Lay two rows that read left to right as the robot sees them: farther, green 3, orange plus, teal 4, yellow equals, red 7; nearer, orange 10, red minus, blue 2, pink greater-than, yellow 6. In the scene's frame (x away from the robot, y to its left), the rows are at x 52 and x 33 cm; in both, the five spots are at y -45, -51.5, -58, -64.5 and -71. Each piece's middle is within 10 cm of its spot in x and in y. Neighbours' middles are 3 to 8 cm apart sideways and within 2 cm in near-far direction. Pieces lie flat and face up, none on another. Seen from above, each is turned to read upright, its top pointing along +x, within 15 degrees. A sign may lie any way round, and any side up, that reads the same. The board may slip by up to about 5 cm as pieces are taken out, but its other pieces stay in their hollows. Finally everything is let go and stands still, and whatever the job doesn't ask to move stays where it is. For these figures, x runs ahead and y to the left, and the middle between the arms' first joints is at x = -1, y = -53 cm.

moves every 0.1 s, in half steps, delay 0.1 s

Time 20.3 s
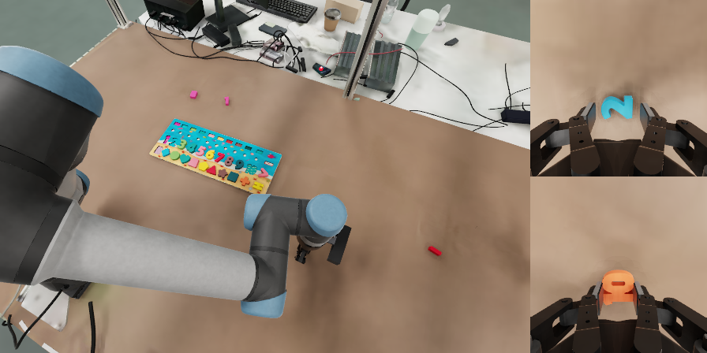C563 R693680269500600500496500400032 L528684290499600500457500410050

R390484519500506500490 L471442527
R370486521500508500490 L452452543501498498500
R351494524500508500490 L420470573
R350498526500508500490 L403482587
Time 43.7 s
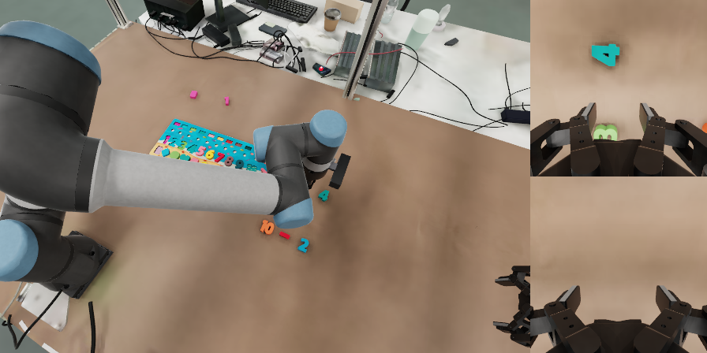C563 R627653252500600500458500409085 L529676334499600500459500409049

L354490528
L354490528501496498500
L360492528
L365494528501496498500
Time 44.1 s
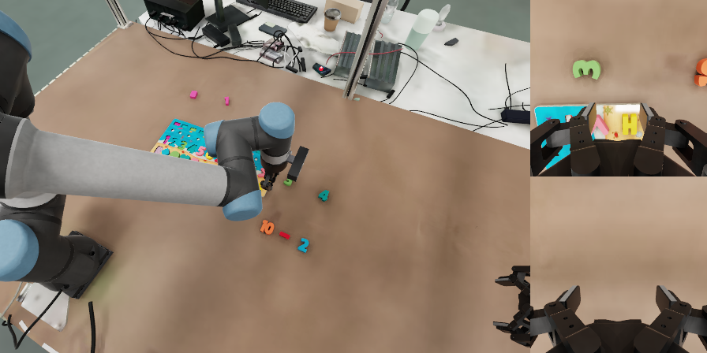C563 R627653252500600500458500409085 L502675339499600500461500408049

L396500521
L419506516
L459512509
L476514505
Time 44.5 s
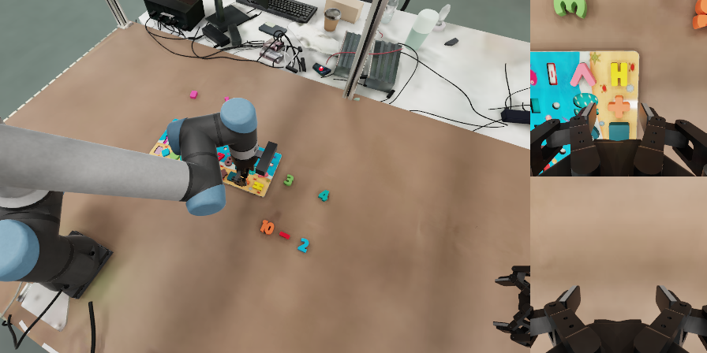C563 R627653252500600500458500409085 L484677342499600500462500407049

L496510500
L497510501
L499506502
hold
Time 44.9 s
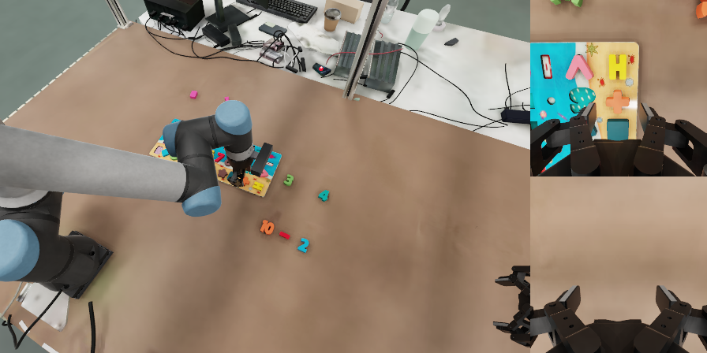C563 R627653252500600500458500409085 L483679343500600500462500408049

hold
hold
L500506500500498500493
L500514500500498500493
L500524500500498500493
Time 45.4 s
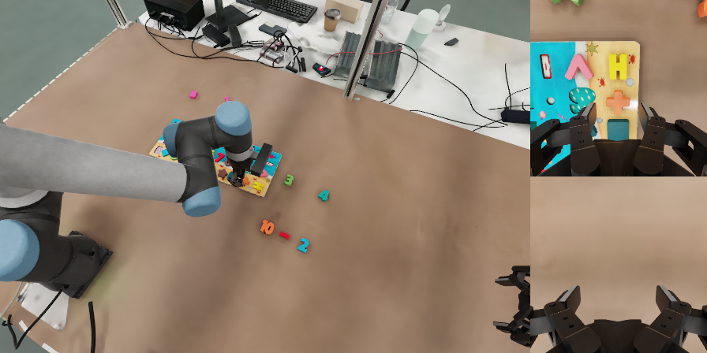C563 R627653252500600500458500409085 L483680343500600500462500407046

L500530500
L500530500
L500528500
L500518500
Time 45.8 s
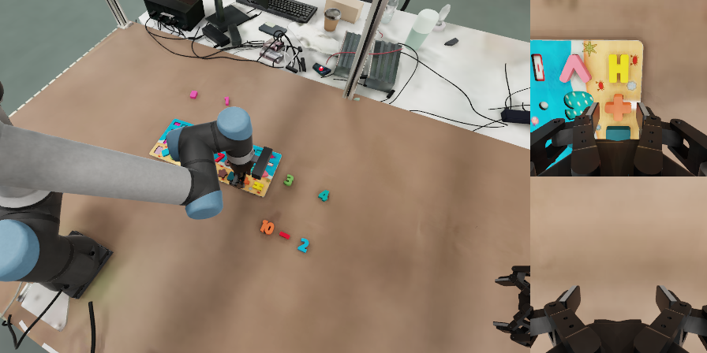C563 R627653252500600500458500409085 L483684343500600500463500407042

L500512500
L500504500
hold
L500500500500500500460
